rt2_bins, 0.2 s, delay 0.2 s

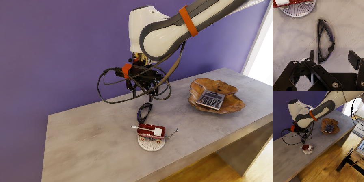R 578 490 87, 0 -1 -100, 81 59 -1, 72. Camera 146 759 453, 74 -41 -54, -50 -86 -3

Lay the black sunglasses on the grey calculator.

0 128 128 117 128 128 128 43
